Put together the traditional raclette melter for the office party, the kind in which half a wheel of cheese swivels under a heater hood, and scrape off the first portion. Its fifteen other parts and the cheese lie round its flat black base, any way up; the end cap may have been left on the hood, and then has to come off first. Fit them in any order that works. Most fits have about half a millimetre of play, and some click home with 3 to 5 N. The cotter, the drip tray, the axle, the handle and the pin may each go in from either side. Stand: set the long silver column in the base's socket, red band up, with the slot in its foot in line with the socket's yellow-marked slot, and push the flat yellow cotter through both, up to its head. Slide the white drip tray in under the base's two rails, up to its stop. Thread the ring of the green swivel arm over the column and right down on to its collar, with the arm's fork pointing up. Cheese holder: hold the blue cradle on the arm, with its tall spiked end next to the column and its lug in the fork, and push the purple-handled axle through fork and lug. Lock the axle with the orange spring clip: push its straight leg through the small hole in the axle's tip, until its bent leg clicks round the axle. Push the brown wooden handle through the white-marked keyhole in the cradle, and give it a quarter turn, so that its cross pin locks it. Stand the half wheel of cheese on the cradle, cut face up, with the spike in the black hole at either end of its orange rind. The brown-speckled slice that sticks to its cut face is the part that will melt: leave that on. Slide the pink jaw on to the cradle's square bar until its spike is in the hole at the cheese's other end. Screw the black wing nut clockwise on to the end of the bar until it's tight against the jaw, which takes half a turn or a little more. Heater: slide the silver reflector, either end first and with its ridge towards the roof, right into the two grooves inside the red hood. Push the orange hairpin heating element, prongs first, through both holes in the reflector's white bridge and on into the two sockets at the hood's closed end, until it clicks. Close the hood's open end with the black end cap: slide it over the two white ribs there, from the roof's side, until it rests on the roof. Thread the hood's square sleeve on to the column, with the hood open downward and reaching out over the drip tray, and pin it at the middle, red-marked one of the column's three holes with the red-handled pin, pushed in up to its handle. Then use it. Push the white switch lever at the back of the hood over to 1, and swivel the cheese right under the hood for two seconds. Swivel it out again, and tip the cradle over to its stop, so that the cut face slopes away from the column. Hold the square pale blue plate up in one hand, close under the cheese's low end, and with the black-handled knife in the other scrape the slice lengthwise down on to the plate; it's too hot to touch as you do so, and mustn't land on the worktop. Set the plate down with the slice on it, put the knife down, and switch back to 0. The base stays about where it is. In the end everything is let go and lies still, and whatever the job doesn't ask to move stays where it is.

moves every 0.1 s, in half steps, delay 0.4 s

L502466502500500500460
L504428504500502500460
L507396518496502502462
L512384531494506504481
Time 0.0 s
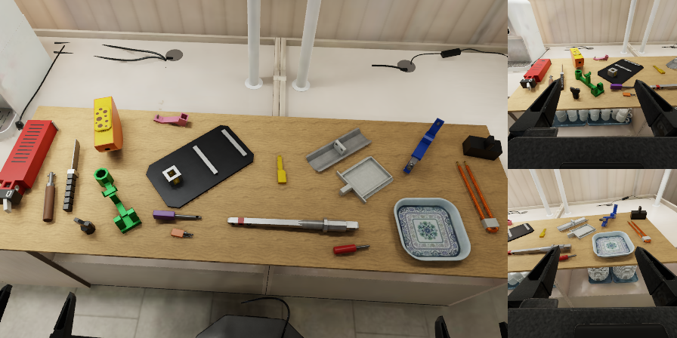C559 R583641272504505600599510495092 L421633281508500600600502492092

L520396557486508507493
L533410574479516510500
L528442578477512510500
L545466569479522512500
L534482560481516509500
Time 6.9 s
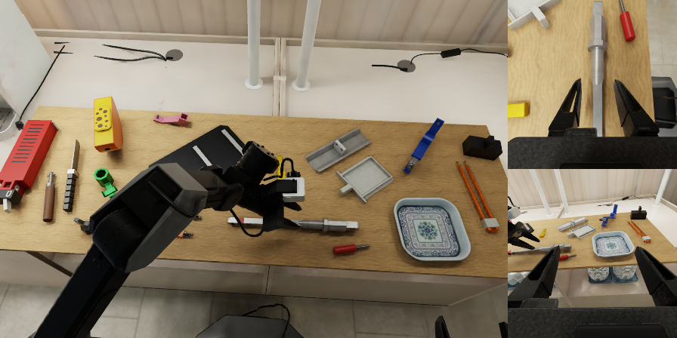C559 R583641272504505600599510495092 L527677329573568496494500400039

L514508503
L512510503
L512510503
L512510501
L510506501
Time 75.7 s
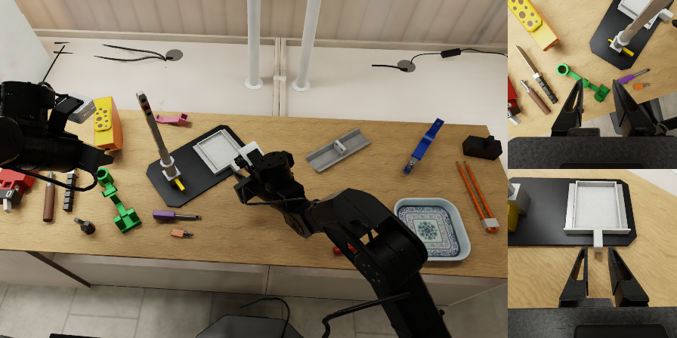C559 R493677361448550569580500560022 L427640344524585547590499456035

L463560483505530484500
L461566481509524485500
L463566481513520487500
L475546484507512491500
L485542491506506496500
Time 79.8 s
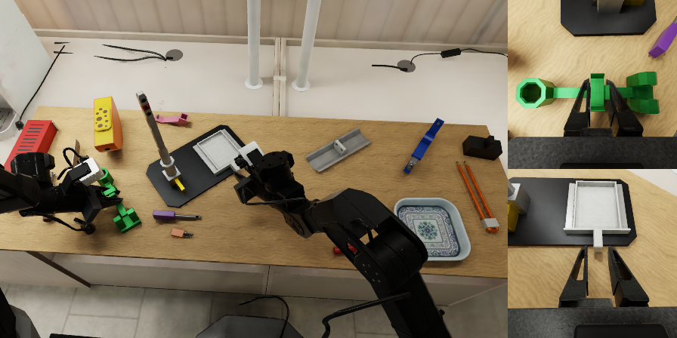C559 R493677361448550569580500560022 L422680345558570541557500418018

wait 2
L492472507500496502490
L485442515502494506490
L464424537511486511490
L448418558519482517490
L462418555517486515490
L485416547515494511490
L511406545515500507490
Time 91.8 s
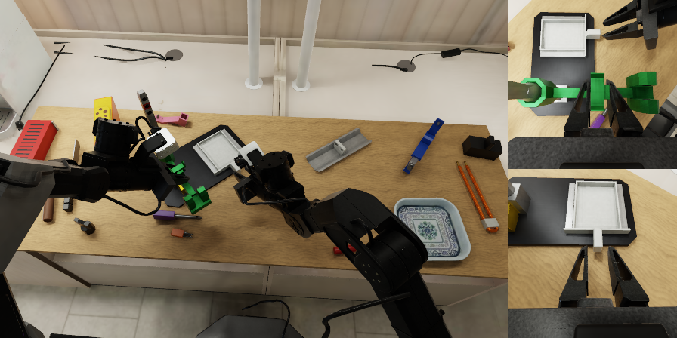C559 R493677361448550569580500560022 L465659346558570542560499420018

L500506496
L500504498
hold
hold
hold
L500502500500500500514
L500502500500500500512
L498502500500500500508
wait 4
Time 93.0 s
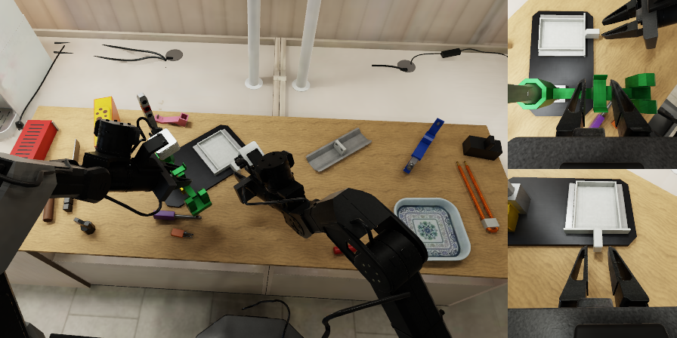C559 R493677361448550569580500560022 L465659346558570541560498420029

hold
L481476487
L462454475
L452438473
L454438477
L444464500502490500500
L433482523502482502500
L451498519500488502500
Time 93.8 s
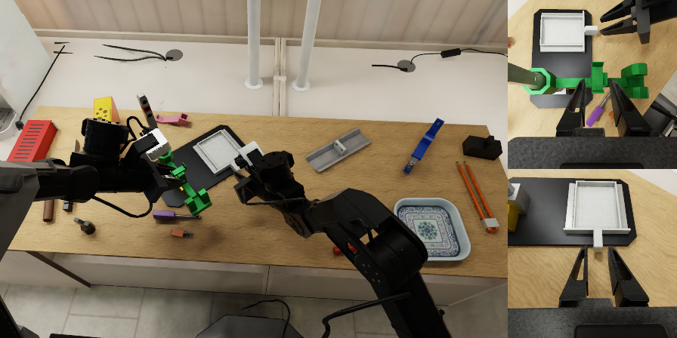C559 R493677361448550569580500560022 L460653342558570541559498419029

L453504521500488502500
L440508528500484500500
L428508533500480502500
L426510531500478502500
L428510529500480502500
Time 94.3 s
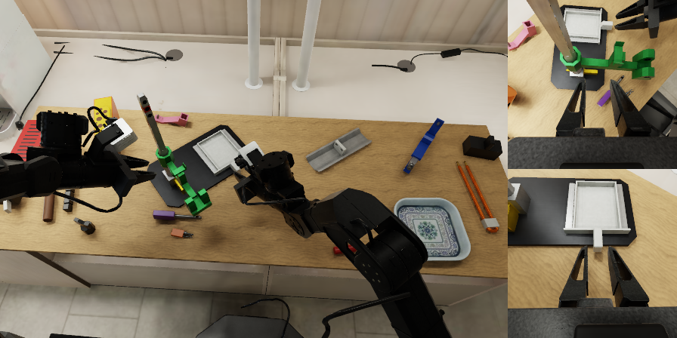C559 R493677361448550569580500560022 L448648344554570546566499425029

L424512527500480502500
L449508520500486502500
L449508516500486500500
L439510518500484500500
L421514522500480502500
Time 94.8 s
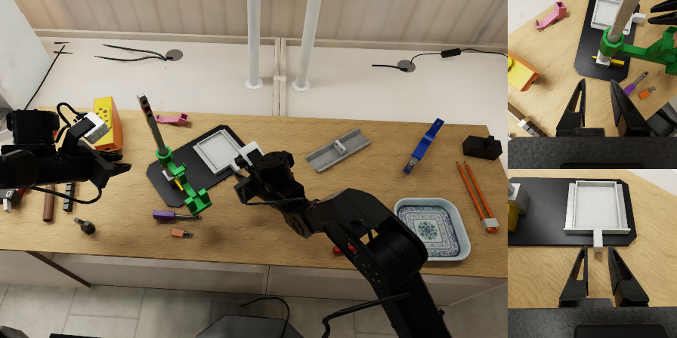C559 R493677361448550569580500560022 L432650350546571553576498436029

L449508514500486502500
L449508512500486502500
L437512512500484500500
L421516514500480502500
L446512508500486502500
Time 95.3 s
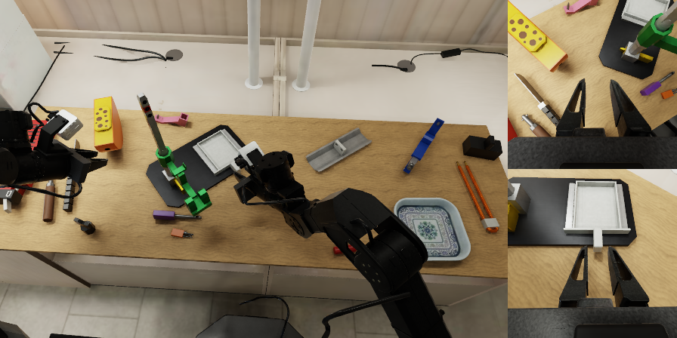C559 R493677361448550569580500560022 L417654354538572559585498447029

L448510506500486500500
L436514504500484500500
L420518506498480502500
L446514502498486502500
L448512500500488500500
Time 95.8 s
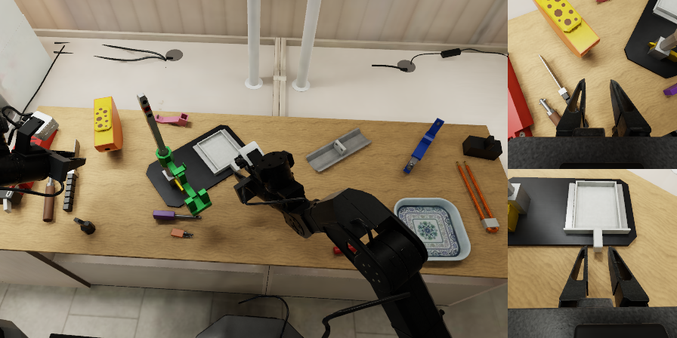C559 R493677361448550569580500560022 L404656356530572563590499457029

L436514498500484500500
L420520498498480500500
L448514498498486500500
L450514496500486502500
L437518492500484502500
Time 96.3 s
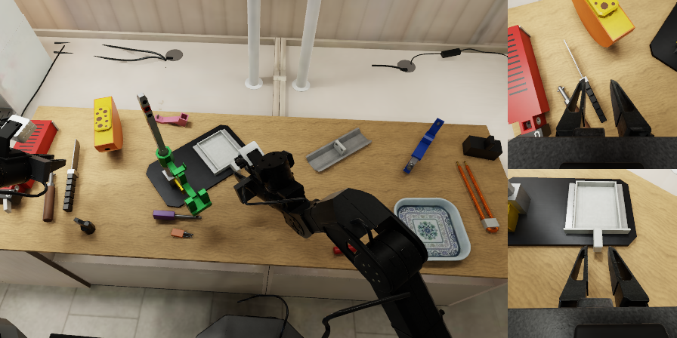C559 R493677361448550569580500560022 L389659356522572566595499470029

L423522489498480500500
L447520490498486498500
L453516491500488500500
L449516492498488502500
L447518490498486500500
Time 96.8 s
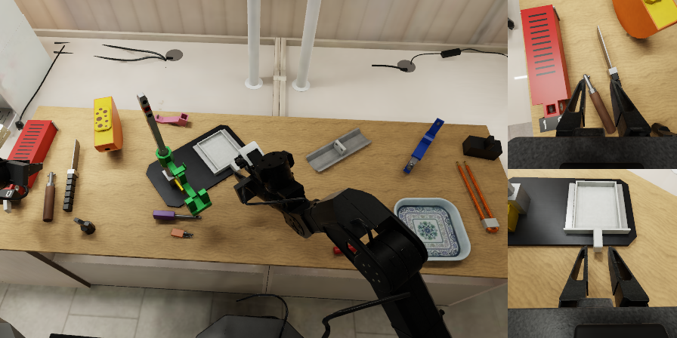C559 R493677361448550569580500560022 L376663355513573567598500481029

L455516491498488500500
L474510494500492500500
L478508498
L478510498500494500500
L478512498498494500500
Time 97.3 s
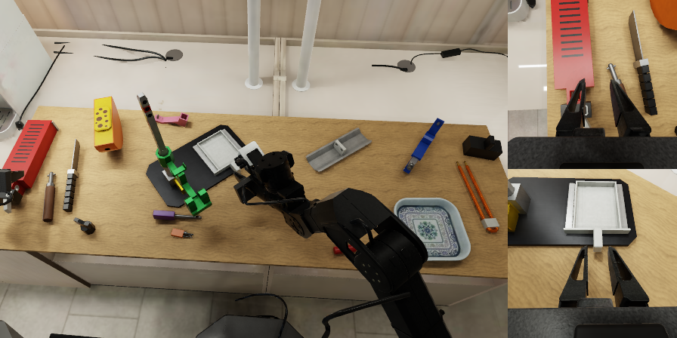C559 R493677361448550569580500560022 L364668352506574567600499492029

L482508499500496500500
L482508499500496500500
L482510497500494500500
L482508499
L484506499
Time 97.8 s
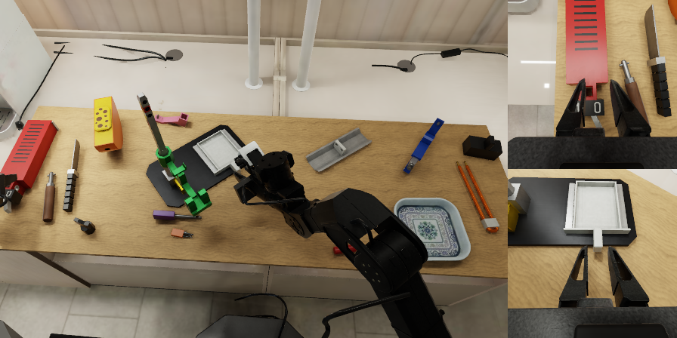C559 R493677361448550569580500560022 L360670352504574568600499496029

L490504499
L496500500
L498500500
hold
L498500500498498500540
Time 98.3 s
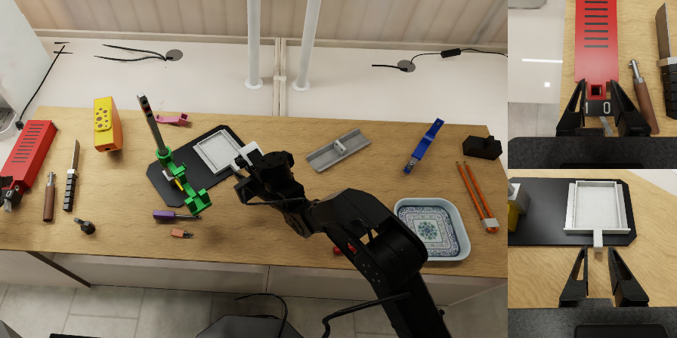C559 R493677361448550569580500560022 L356672352502573568600499499029

L498500500498498500540
L498500500500500502538
L500500500500500500519
L500500500500500500507
hold
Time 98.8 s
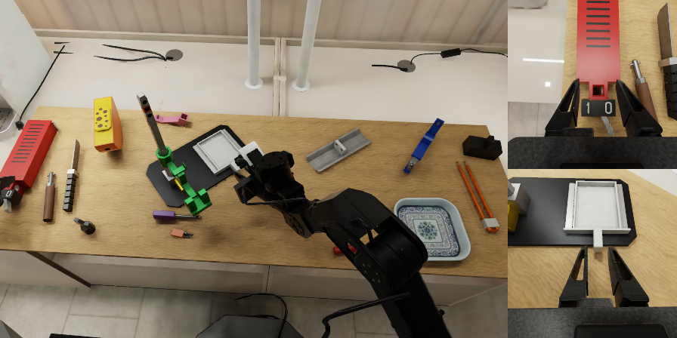C559 R493677361448550569580500560022 L356671352501573568600500499063

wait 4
L503516512
L506528522
L508532526498500500500
L507518518
L503510516
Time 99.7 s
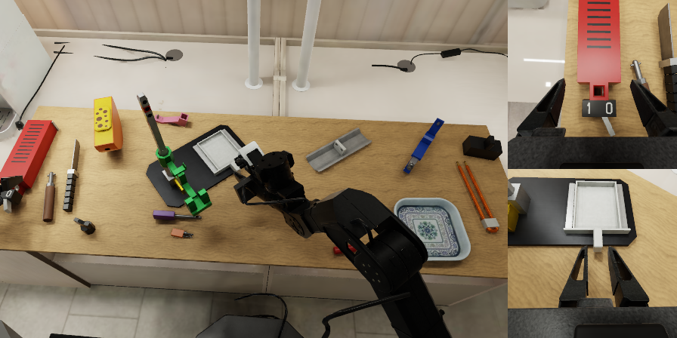C559 R493677361448550569580500560022 L355672352501573568600500499081

L499510516
L499512516
L501516512
L501512512
L501510514
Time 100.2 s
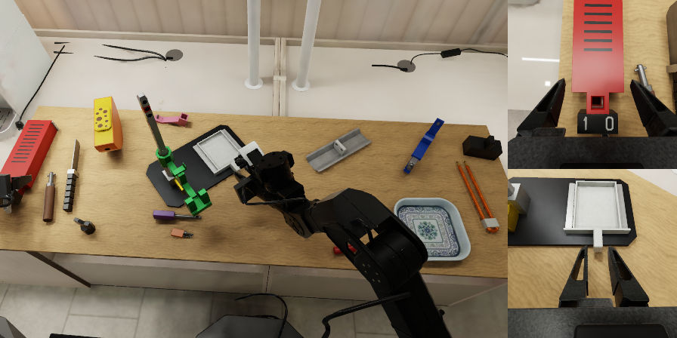C559 R493677361448550569580500560022 L356677356501574567600500499081

L501510514
L501506510
L500502506
L500498504
L500498504
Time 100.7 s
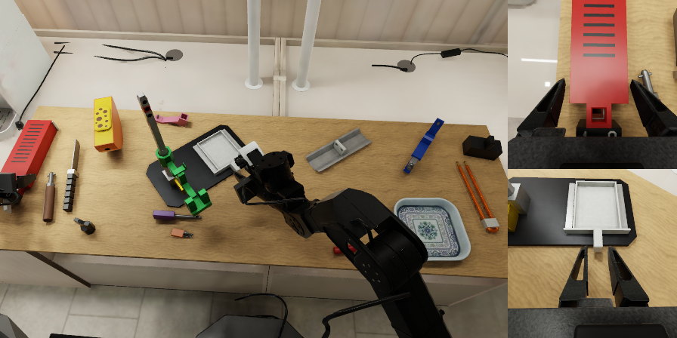C559 R493677361448550569580500560022 L356680359501574567600500499081

hold
hold
hold
hold
L500500500500500500472
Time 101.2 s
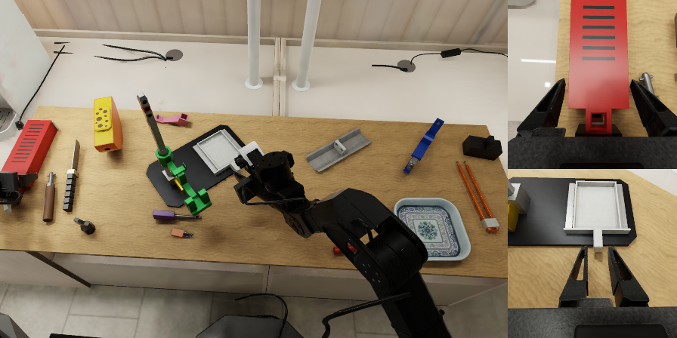C559 R493677361448550569580500560022 L357681360501574567600500499081

L500500500500500500472
L500500500500500500485
L500500500500502500490
L500500500500502500490
L498500500500500500490
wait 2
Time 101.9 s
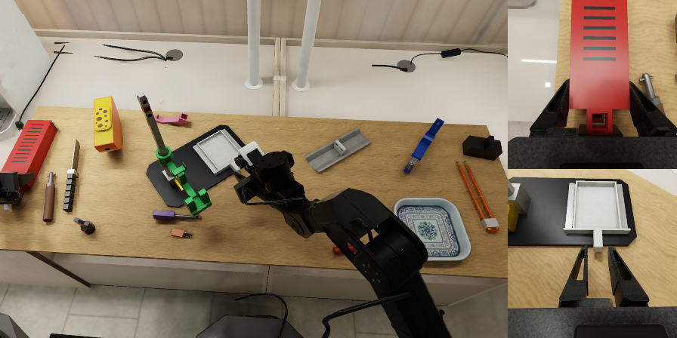C559 R493677361448550569580500560022 L356681360501574567600500499064

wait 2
R518500495496496496532 L502470500
R533498492493490492532 L504440502
R532494498496494494519 L500444502
R526490500498496496500 L503430512508502503490
R524494492496492496500 L511424509508504499490
R525494488494492494500 L515412511508504499490
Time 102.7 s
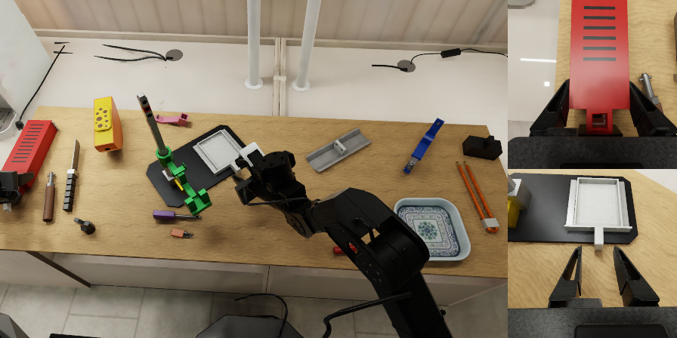C559 R494678360447552567578499563044 L357680359502575566600498499064

R532490492496492494500 L519406515510504501490
R527488490498490496500 L527410512512506499490
R529490490496492496500 L533414512512508497490
R520494495 L519440509508504499490
R520492493498494498500 L523440506508506499490
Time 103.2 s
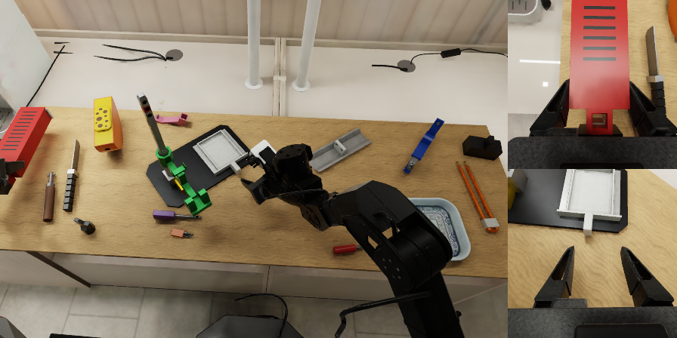C559 R501676359445557560573498569055 L360663360504574567600497497064

R521490486498490498500 L534434504510508495490
R529488488496492496500 L541418507512508495490
R520490493 L526436506510506499490
R517490491500494498500 L530440504510506499490
R519490485498490498500 L540440501508508495490
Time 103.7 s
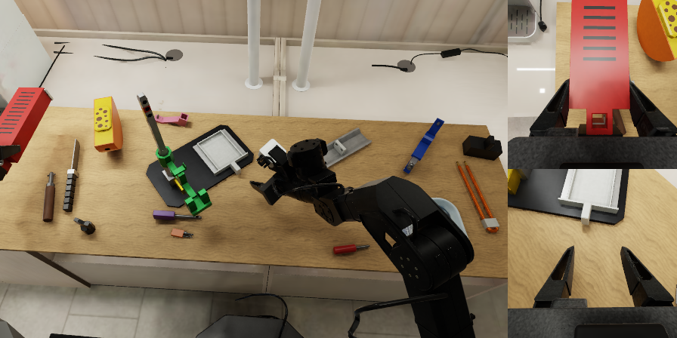C559 R506675356442560555567498574055 L367650360511571570599493492064

R527488484496490498500 L550426500512512495490
R517488491 L532440504512508499490
R519486487500494500500 L532444500508506497490
R523484478500488498500 L544444495508508493490
R533480478498488498500 L556430496512512493490
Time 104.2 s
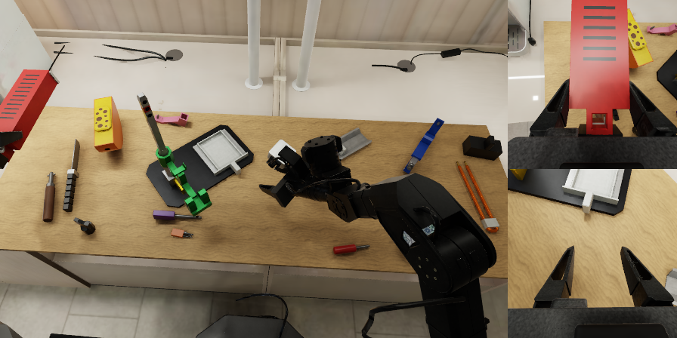C559 R511672353439563549561498579055 L376637361518567572598490485064

R521484486498492500500 L538444497510510497490
R523478478500490500500 L538450493508510497490
R528472466502482500500 L547448491508510495490
R536462463504480502500 L559434488510512493490
R525472478502490502500 L542446493510510497490
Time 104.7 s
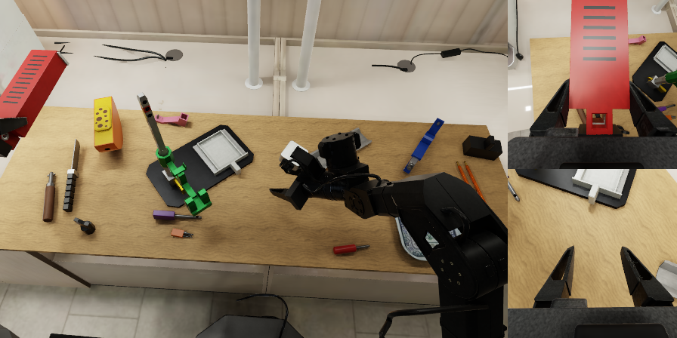C559 R516669349436563543555498584055 L385626360526562574596486477064

R528464464504484502500 L553444486510514495490
R532446442512470503500 L579434476507520489490
R532440448514474503500 L584430472509520489490
R521446460514482503500 L572434475512518493490
R513458461512482503500 L564448473508516493490
